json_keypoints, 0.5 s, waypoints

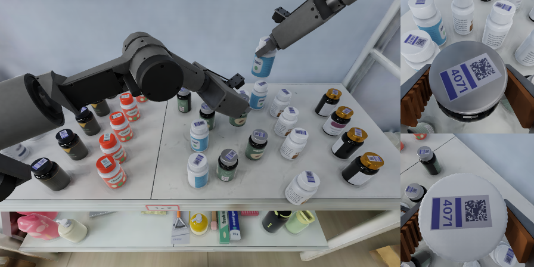R 661 -163 236, 43 49 -76, 75 -66 0, 50. L 580 -104 127, 37 -68 -64, -88 -48 0, 48. Base. Head 0 49. Camera 185 1 453, 66 0 -75, 1 -100 0
{"right": {"points": [609.7, -221.3, 327.4, 634.4, -139.8, 235.8, 687.1, -186.4, 235.5]}, "left": {"points": [536.2, -22.9, 203.9, 550.2, -120.2, 127.1, 609.9, -87.7, 126.9]}, "base": [0.0, 0.0, 0.000], "head": [0.000, 0.852]}

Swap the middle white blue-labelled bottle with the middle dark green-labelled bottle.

{"right": {"points": [610.9, -223.4, 328.0, 640.8, -146.5, 236.4, 683.1, -183.9, 236.2]}, "left": {"points": [534.5, -39.1, 179.0, 555.4, -133.2, 102.2, 604.5, -105.1, 101.9]}, "head": [0.000, 0.850]}
